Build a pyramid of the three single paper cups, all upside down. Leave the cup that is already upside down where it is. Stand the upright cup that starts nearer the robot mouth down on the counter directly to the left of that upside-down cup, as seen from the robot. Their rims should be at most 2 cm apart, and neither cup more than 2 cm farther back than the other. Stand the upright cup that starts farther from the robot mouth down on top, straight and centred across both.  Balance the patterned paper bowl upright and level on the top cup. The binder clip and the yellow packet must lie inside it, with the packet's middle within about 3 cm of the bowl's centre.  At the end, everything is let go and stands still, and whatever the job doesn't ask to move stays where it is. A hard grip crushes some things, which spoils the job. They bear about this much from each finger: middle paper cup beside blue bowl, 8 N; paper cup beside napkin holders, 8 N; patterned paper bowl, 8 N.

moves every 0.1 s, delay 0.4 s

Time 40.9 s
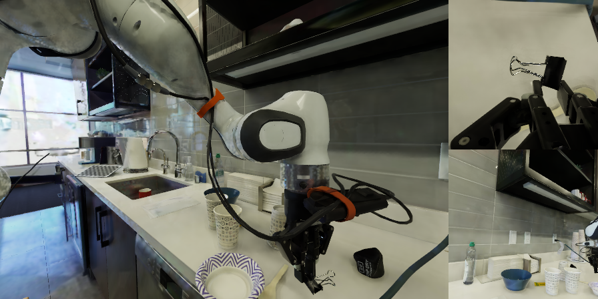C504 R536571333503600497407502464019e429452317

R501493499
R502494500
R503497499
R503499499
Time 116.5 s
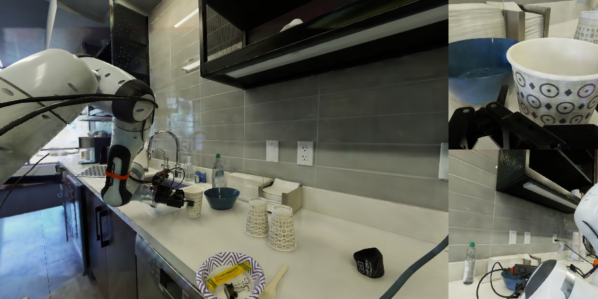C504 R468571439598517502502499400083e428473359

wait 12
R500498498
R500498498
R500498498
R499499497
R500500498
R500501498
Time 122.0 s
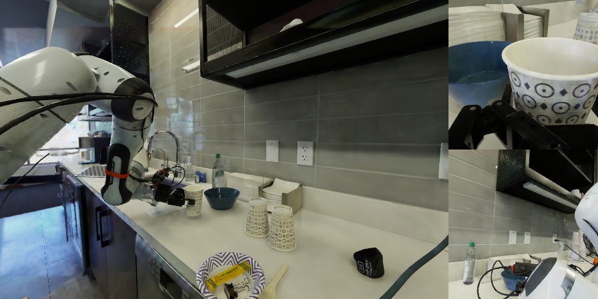C504 R469567439598518501501501400076e428471357

R500494497
R500497497
R500497498
R500496498
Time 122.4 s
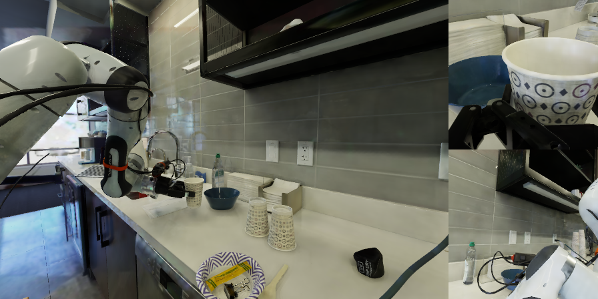C504 R469560439598517502501501400076e426468355

R500496498
R499496499
R499497499
hold
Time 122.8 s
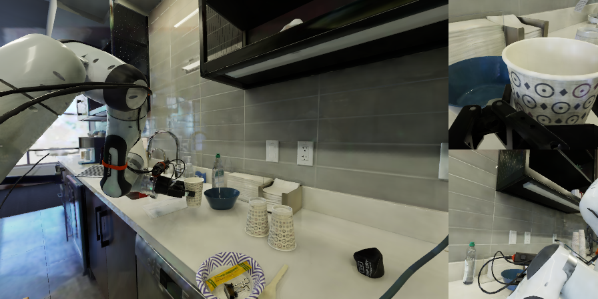C504 R469560439598517502502501400076e426467354

hold
hold
hold
hold
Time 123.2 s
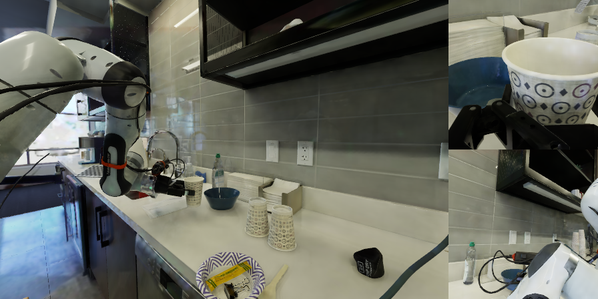C504 R468559438598517502502499400076e425466353

R503488498507505499500
R504476496514508498500
R509467492529512496500
R512462490541514494500
R516469487554514493500
R519477484561513492500
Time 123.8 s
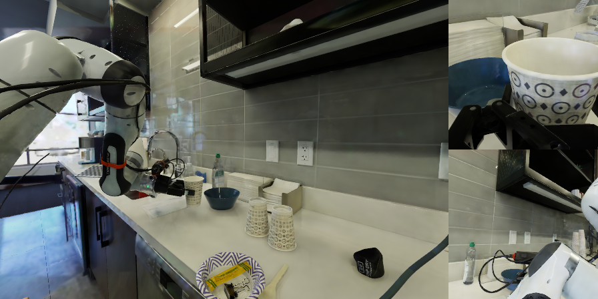C504 R469559438598517501501501400076e425465353

R520485483566512492500e497493492
R521489481568510491500e497493492
R520490481569508490500
R520491481569507490500
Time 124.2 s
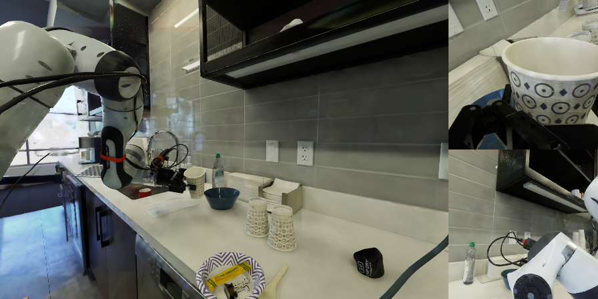C504 R472549435599514496491539409076e424463350

R521490483570505489500
R523490485570503489500
R523490487570502488500
R523491487570501488500
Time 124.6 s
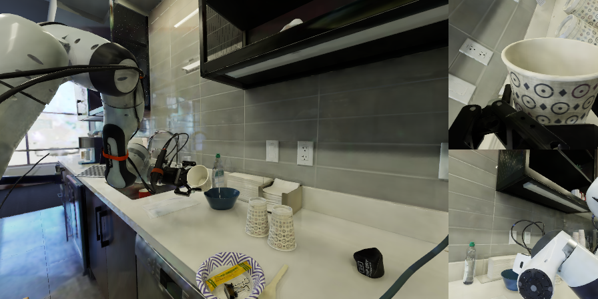C504 R478546430599510492487588454076e424461347

R524490487570499489500e495491489
R524490487569498489500e494491489
R528488485568497488500
R531486483567497488500
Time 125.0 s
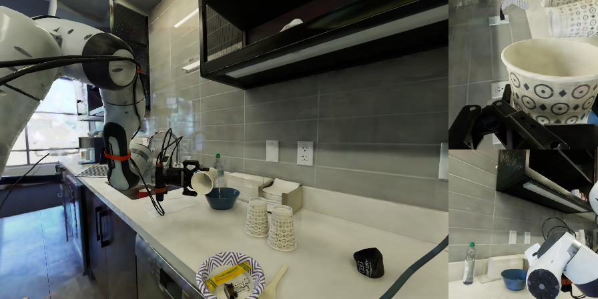C504 R485544423599505490498595530076e424459344

R541486480559497489500
R549486477552496490500
R558485474536496491500
R562484473524496492500
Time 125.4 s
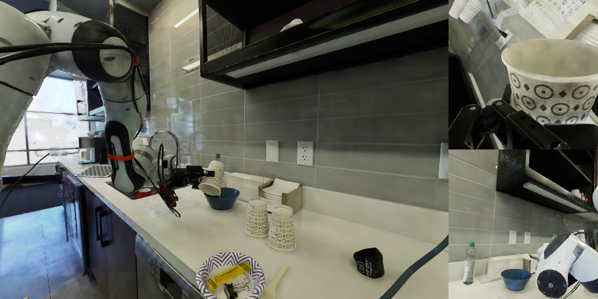C504 R491543419600501490507561579076e424457341

R564484473515496493500
R564484474511496494500
R562485475509496495500e503497487
R560486477508497495500e506499489
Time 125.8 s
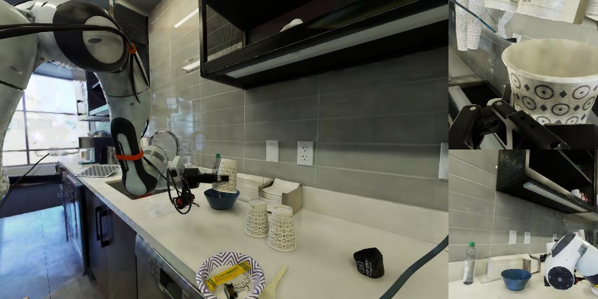C504 R506540411599497490510517598076e425455335

R552495485507497496500
R544505493506497496500
R532516501504496497500
R525525507503497498500
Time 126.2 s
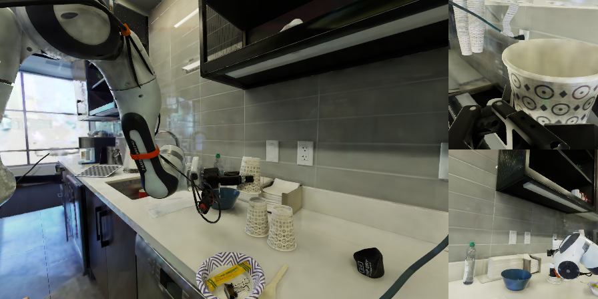C504 R525536400599494490510507599076e426453330

R517524511503497499500
R513518513503498499500
R510510513503498498500
R509505512503498497500
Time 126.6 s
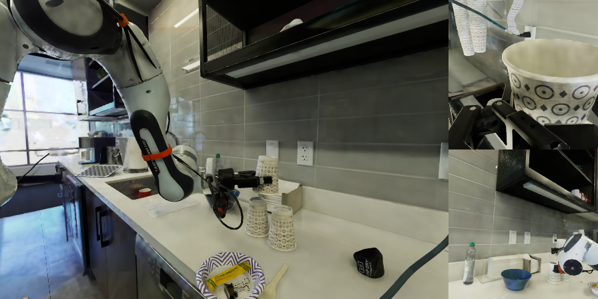C504 R537536393599491491510503599076e429454328

R508503511502498497500
R507503510502498497500
R506504508502499497500
R504504505
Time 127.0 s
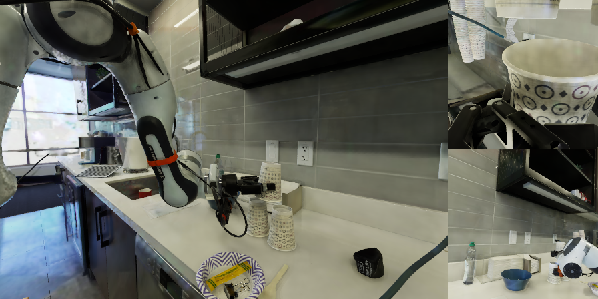C504 R538540394599493491509503600076e432456329

R502503504
R500501503
R499498501
R499496500
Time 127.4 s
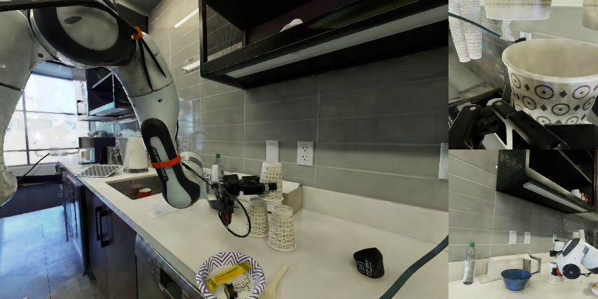C504 R540540395599491492508501600076e434457329

R499497498
R499497498
R498498498
R498498498
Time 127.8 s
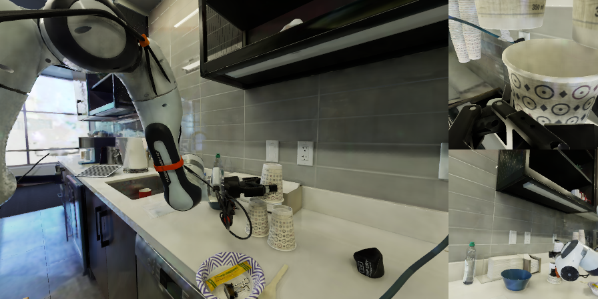C504 R541542397599490492508500600076e436459330

R498497498
R498498498
R498498498
R498498498
R498499498
R498500498
R498501498
R499501499
hold
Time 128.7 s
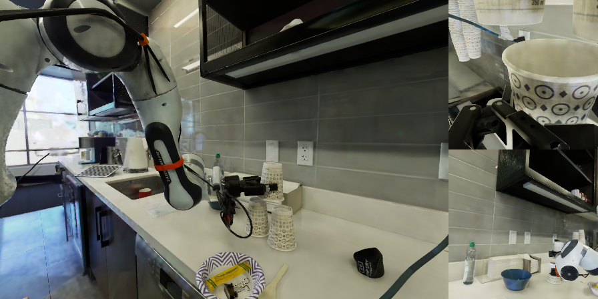C504 R541541397599490492508500600076e436459330

hold
hold
hold
R501506500
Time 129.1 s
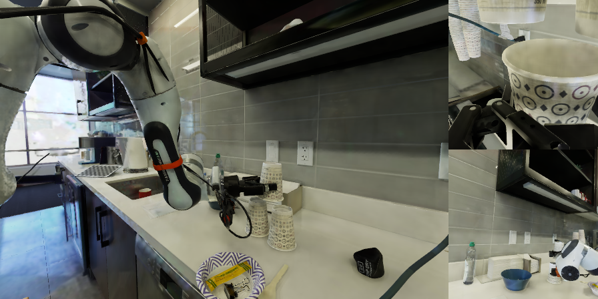C504 R540540396599489492508500600076e435458330

R501510500
R501513500
R501515501
R501515502
R501515504
R502512504
R502509504
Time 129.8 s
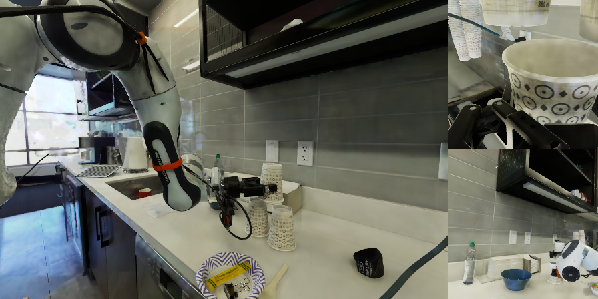C504 R540541396599490492508501600076e435459330

R502506504
R502505504
R502505505500500499508
R502504504500500499508
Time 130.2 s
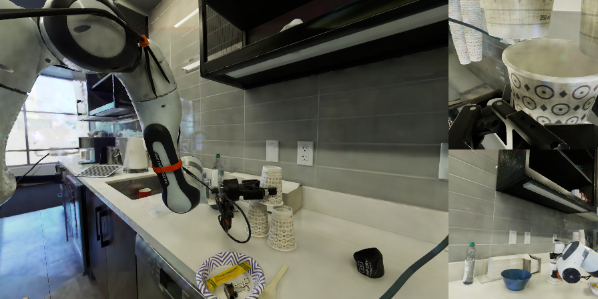C504 R540544395599491492508501600076e436459330

R503503504500500499506
R504502504
R504500503
R503500502
